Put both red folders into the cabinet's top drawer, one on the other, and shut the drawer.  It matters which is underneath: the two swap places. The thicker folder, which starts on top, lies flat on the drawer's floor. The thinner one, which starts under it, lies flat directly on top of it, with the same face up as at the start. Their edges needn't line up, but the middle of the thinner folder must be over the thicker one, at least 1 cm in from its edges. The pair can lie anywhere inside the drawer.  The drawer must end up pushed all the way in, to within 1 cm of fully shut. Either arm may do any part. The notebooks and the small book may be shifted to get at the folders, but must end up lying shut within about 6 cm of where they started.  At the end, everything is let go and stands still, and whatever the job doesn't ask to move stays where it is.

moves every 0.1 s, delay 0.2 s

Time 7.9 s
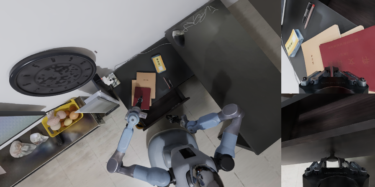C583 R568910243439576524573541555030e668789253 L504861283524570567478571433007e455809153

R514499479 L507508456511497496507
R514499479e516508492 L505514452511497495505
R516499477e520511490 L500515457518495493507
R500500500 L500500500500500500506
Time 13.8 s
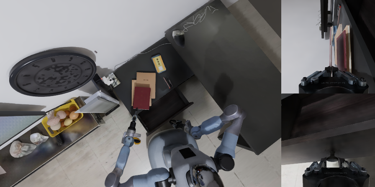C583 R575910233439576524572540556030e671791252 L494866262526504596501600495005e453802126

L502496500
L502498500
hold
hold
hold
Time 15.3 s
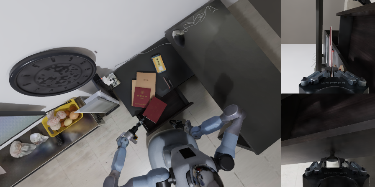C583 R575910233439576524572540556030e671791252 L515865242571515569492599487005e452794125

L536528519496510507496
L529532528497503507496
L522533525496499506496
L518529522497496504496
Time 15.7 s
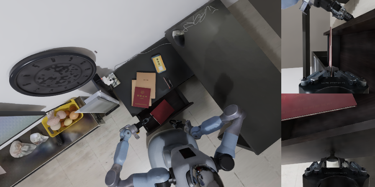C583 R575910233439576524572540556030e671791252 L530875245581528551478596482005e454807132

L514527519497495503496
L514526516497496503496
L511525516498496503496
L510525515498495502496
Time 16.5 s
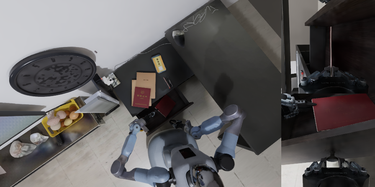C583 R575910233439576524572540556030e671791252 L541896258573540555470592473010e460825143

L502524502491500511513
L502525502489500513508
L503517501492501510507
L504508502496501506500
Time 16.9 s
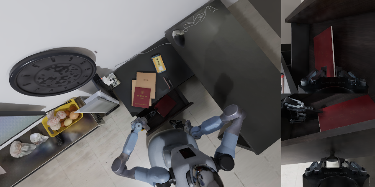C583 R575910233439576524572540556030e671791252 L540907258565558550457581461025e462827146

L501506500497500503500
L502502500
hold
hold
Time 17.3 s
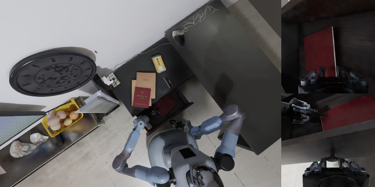C583 R575910233439576524572540556030e671791252 L541910258560566545450575457029e462828150

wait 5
L495500496
L490499492
L485492488
L484484485
L488463490
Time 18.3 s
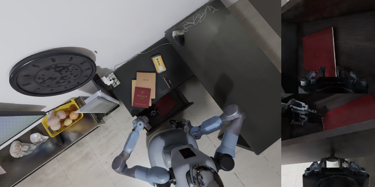C583 R575910233439576524572540556030e671791252 L538910256560566545450575456029e461826148

L494447494
L489439497505497497500
L480441494509493495500
L464458489511488493496e491456456
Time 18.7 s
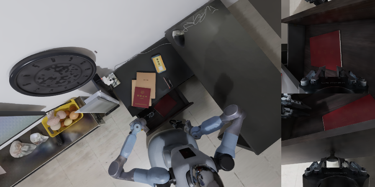C583 R575910233439576524572540556030e671791252 L533894253560565546452576456029e456815141

L457468487514484490500e495453458
L450481484514482489493
L451485483514482488495
L452491489514482489494
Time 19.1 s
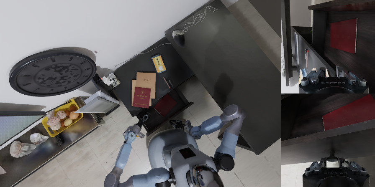C583 R575910233439576524572540556030e671791252 L518876251556545570471589465026e453798127

L454496494513482489500
L471506511511485491500
L488517526508489494500
L497512525505494496500
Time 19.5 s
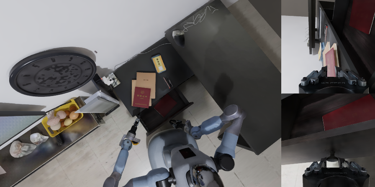C583 R575910233439576524572540556030e671791252 L501871250540519590495598482020e453792123

L496506518503497498500
L496502509
L499501502e503507497
Le502503496
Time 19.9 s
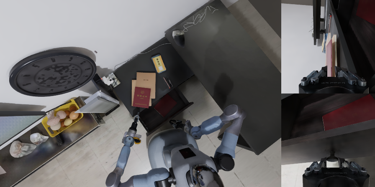C583 R575910233439576524572540556030e671791252 L500875259533510594502599488020e455806125

hold
L501502499
hold
hold
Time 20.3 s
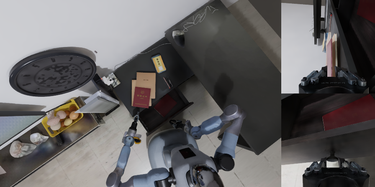C583 R575910233439576524572540556030e671791252 L499875259532510594502599489020e455807124

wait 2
L501500503
L502500506
L503498511
L503498514
L503497512
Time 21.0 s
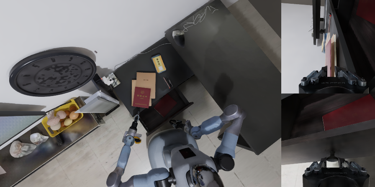C583 R575910233439576524572540556030e671791252 L500876260533511594502599488020e456809125

L502497510
L501498506500499500481
L500498502501499500481
L500498501501500500490
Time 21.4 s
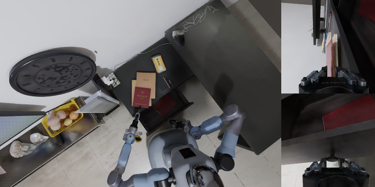C583 R575910233439576524572540556030e671791252 L501876265533511594502599488015e456812126

hold
hold
hold
hold
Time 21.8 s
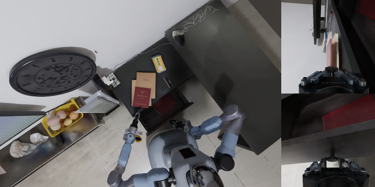C583 R575910233439576524572540556030e671791252 L501875265532510594502599489004e456812126

hold
L500495500
L500491500502500500497
L500481500504500500497
L500475500505500500497
L501478500504500500497
L501484500503500500497
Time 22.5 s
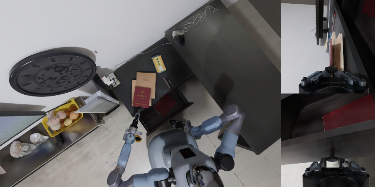C583 R575910233439576524572540556030e671791252 L501871265532507594502600492004e456811126

L501491499
L500496500
hold
hold
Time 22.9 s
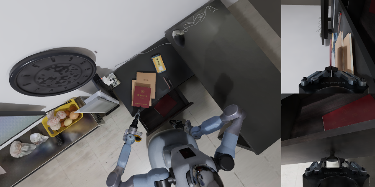C583 R575910233439576524572540556030e671791252 L501866265533504594501600496004e455808126

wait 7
L506499496500503500497
L511498493501506500498
L525497485502514499497
L535497479502520499497
L540497477501523500497
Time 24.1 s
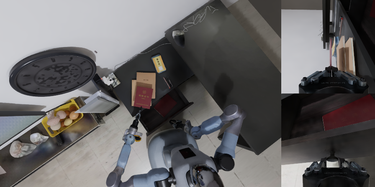C583 R575910233439576524572540556030e671791252 L506864263540502592502600497004e455808126

L545497476501525500498
L546501478500525500498
L548505481499526501498
L545517489497522505498e507526518
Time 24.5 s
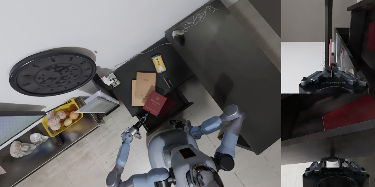C583 R575910233439576524572540556030e671791252 L524863252570500572502600498004e455809128

L542527496495517509497
L533538503493508512497
L524545509492500514498
L517542509492496511497
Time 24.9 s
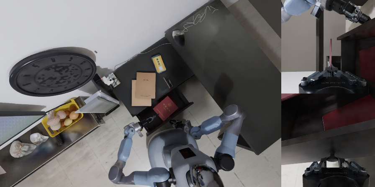C583 R575910233439576524572540556030e671791252 L541872248587512548491599492004e458818135

L512534508494495509497
L507532508494494509497e503506507
L507531507494493508498
L506527504496496506514
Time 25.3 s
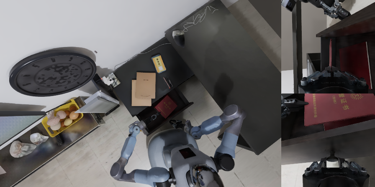C583 R575910233439576524572540556030e671791252 L546888251580531552475595480004e460824138

L505523502497498504506
L501525501494499506515
L501525500492500509510
L501523502491500513515
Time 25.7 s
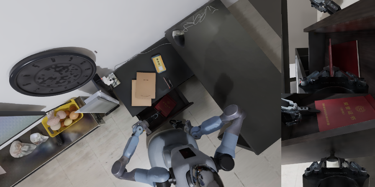C583 R575910233439576524572540556030e671791252 L548898253573541554469591473011e461827141

L503522502489500515510
L505514501492501510508
L504507501495501506500
L501506500497500504500
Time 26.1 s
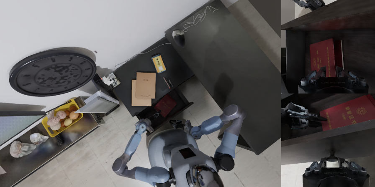C583 R575910233439576524572540556030e671791252 L548908253564561547453579460027e463829145

L502501501
hold
hold
hold
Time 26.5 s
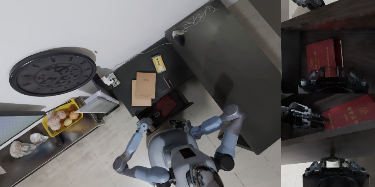C583 R575910233439576524572540556030e671791252 L548909253561565545450575457029e463829147

L496501496
L491500493
L485495488
L483489485
L488470489
L495454494
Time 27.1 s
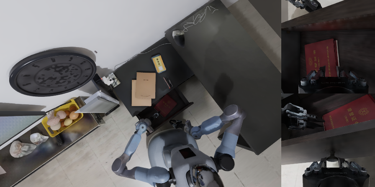C583 R575910233439576524572540556030e671791252 L544908250561566544450575457029e461826145

L495442498502501499500
L490441497503501498500e490474483
L479446496504501497511e491470478
L471451496504500495511
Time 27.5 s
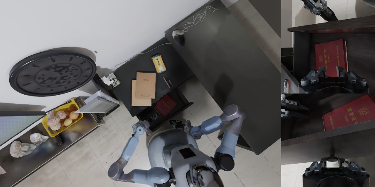C583 R575910233439576524572540556030e671791252 L540889247562565545451576458029e456815139

L466463496504499495515
L468472497505500496510
L476485497502500497508
L483491499501499499500
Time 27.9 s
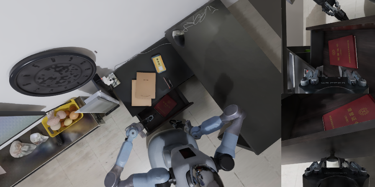C583 R575910233439576524572540556030e671791252 L530870246567557548457582463044e453802131

L492496499
L497500499
hold
hold
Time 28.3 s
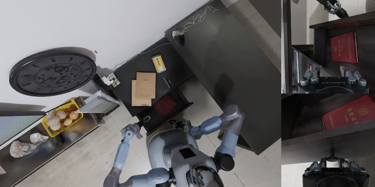C583 R575910233439576524572540556030e671791252 L524867245567555550458584465049e452796128

hold
R499500502
R498500503
R494500508
R491500513
R488500519e499500500
R485500522e497499501
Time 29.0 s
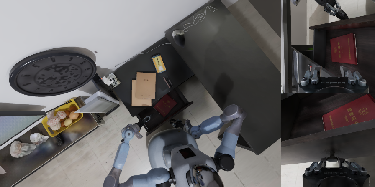C583 R574910235439576524573540556030e671791252 L524867245567555550458584465049e452796128

R482500527
R479500531
R477500534
R476500536
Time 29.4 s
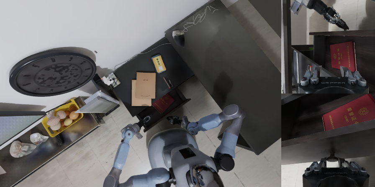C583 R567910244439576524572541556030e669790253 L524867245567555550458584464049e452796128

R476500536
R476500536e479495507
R476500536e478494507
R477500536
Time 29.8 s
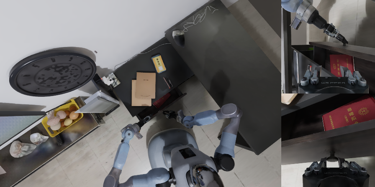C583 R558910257439576524573541556030e664789255 L524867245567555550458584464049e452796128

R479500532
R481500529
R485500524
R487500521
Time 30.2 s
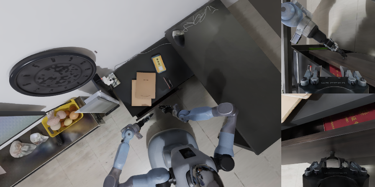C583 R549910269439576524572541556030e657788257 L524867245567555550458584464049e452796128

R490500517
R491500514e487495503
R494500510e488494502
R496500508
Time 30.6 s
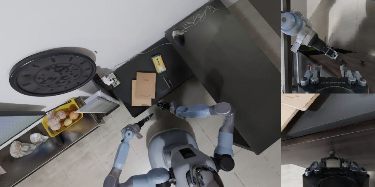C583 R545910276439576524572540556030e653789257 L524867245567555550458584464049e452796128

R498500505
R499500504
R499500502
R499500502
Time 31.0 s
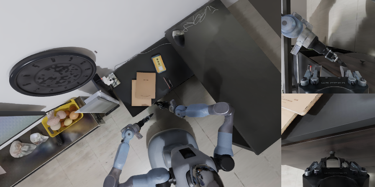C583 R543910278439576524572540556030e650788258 L524867245567555550458584464049e452796128

R500500502
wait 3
R500500501500500500527
R500500501500500500527
R501501499500500500523
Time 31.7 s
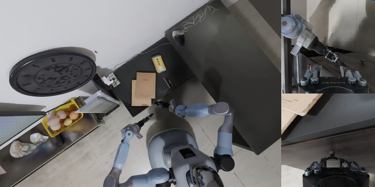C583 R543910279439575524572540556031e650787258 L524867245567555550458584464049e452796128

R503507492498500499507
R504508492
R503506493
R502504495
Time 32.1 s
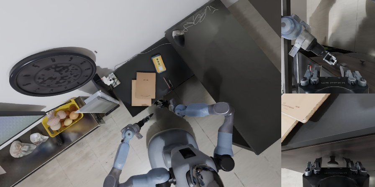C583 R542908281438574526572540556055e650787258 L524867245567555550458584464049e452796128

R502503497
R501502497
R501501499
R504497498
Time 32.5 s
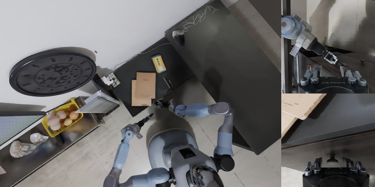C583 R543909280439575525572541556055e650787258 L524867245567555550458584464049e452796128

R507492497
R514482493
R520475489
R523474485501499500508
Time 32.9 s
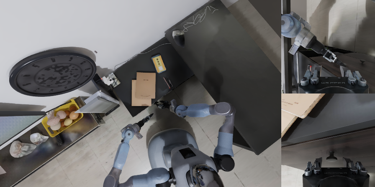C583 R545908278439575525573541555055e653785257 L524867245567555550458584464049e452796128

R522474482500499500508
R516481486500500500507
R509487491
R503494495
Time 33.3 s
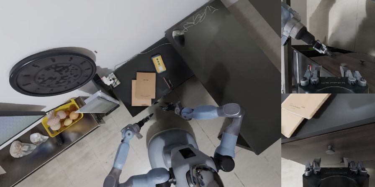C583 R554898273439576525573540556062e662778255 L524867245567555550458584464049e452796128

R501497500
hold
hold
hold
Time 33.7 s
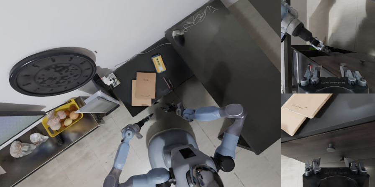C583 R556896271439576525573540556064e665776254 L524867245567555550458584464049e452796128

hold
hold
hold
hold
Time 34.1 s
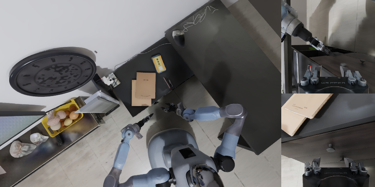C583 R556896271439576525573540556064e665775254 L524867245567555550458584464049e452796128

hold
hold
hold
hold
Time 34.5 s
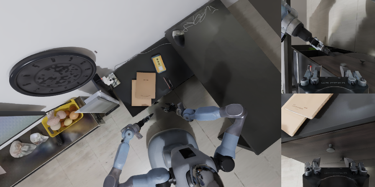C583 R556896271439575525573540556064e665775254 L524867245567555550458584464049e452796128

hold
hold
hold
hold
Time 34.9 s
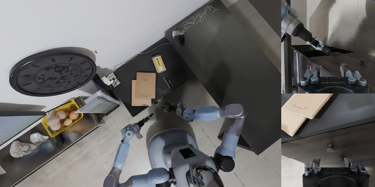C583 R556896271439575525573540556064e665775254 L524867245567555550458584464049e452796128

done
